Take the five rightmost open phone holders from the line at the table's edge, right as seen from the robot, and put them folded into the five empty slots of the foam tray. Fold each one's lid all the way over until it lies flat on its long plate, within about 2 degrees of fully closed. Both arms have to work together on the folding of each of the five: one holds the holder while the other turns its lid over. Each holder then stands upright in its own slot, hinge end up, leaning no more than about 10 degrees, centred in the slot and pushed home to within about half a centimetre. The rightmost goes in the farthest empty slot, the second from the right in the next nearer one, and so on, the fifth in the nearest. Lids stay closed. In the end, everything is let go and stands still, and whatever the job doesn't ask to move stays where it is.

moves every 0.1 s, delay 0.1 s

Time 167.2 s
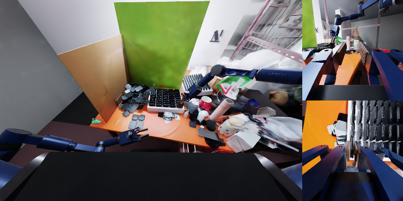C547 R565639375457590500508504600007 L494639310596477519519500402030 E500547

R500504500
R500505500
R500505501
R500505501
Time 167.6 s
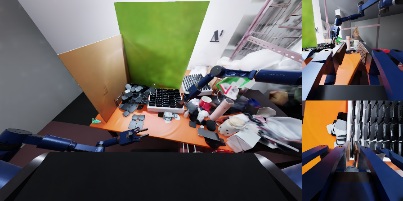C547 R565641375457590500508503600007 L494639310596477519519500402030 E500547

R500505501
R500505501
R500505500
R500505500
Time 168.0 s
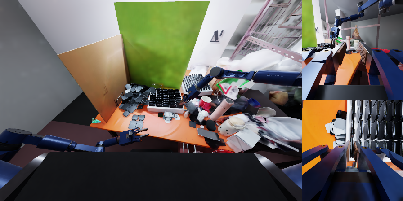C547 R565643375457590500508504600007 L494639310596477519519500402030 E500547

R500504501
R500504500
R500504500
R500503501
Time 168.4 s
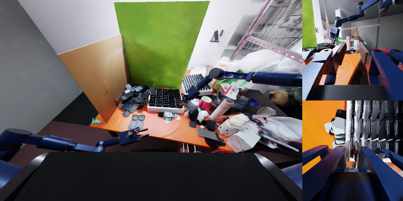C547 R564645375457590500508504600007 L494639310596477519519500402030 E500547

R500504500
R500504500
R500504500
R500505500
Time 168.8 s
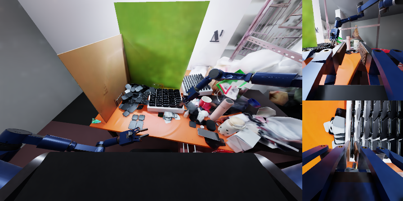C547 R564646375457590500508504600007 L494639310596477519519500402030 E500547

R500505500
R500505500
R500505500
R500505499
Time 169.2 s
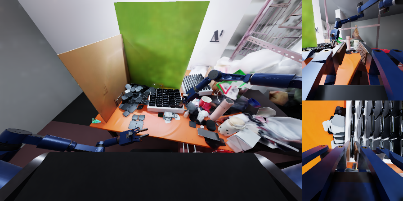C547 R564648375457590500508504600007 L494639310596477519519500402030 E500547

R500505499
R500505500
R500504500
R500504499
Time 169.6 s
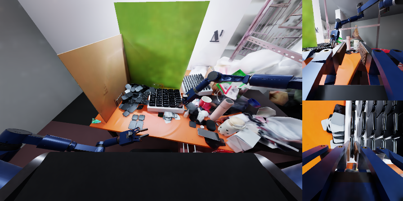C547 R564650375457590500508504600007 L494639310596477519519500402030 E500547

R500504499
R500504500
R500503500
R500503500
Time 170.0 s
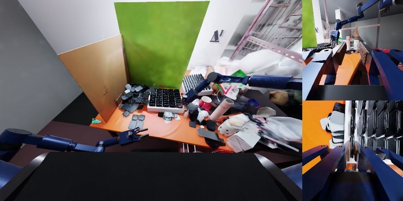C547 R565651375457590500508504600007 L494639310596477519519500402030 E500547

R500503500
R500500500
R500500500
hold
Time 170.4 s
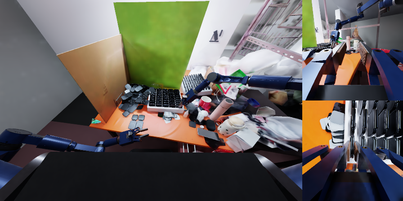C547 R564651375457590500508503600007 L494639310596477519519500402030 E500547

hold
R500501500500500500514
R500501500500500500510
R501501499500500500507
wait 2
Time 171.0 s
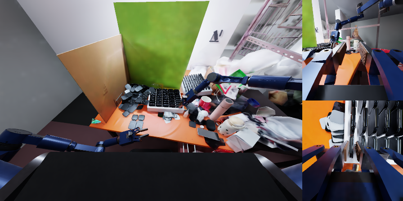C547 R564652375457590500508503600016 L494639310596477519519500402030 E500547

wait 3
R500493500
R500486500
R500475501
R500468501
R499463485500500500529
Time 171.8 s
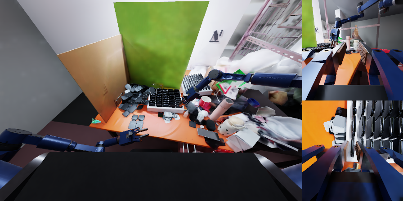C547 R564643375457590500508504600016 L494639310596477519519500402030 E500547

R497461468500500500529
R499477481501500500520
R501494497501500500505
hold
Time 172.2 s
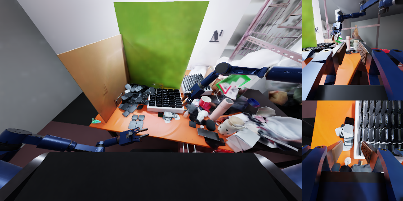C547 R564632367457590500508503600044 L494639310596477519519500402030 E500547

hold
hold
hold
hold
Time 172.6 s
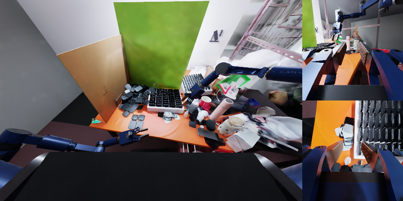C547 R564632367457590500508503600044 L494639310596477519519500402030 E500547

hold
hold
hold
hold
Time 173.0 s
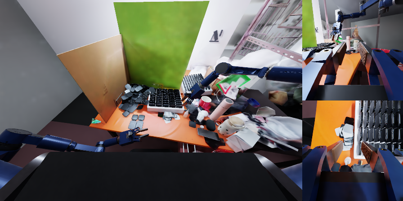C547 R564632367457590500508503600044 L494639310596477519519500402030 E500547

hold
hold
hold
hold
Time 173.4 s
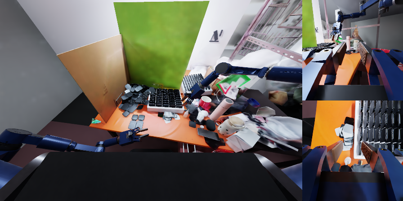C547 R564632367457590500508503600044 L494639310596477519519500402030 E500547

done
